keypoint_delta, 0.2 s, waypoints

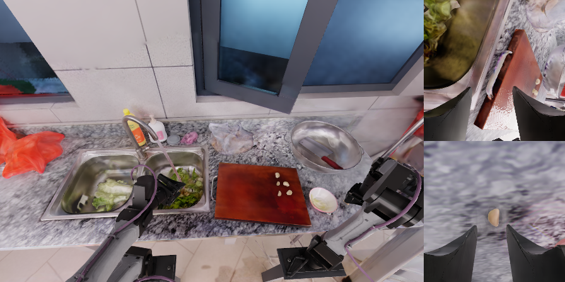R 620 770 328, 12 97 -20, -84 -1 -54, 35. L -143 694 348, 32 55 77, 48 -80 37, 49. Camera 802, -1 75 67, 100 1 0

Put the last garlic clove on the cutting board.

R498513499496500498504499501 L500500500503497501498504498
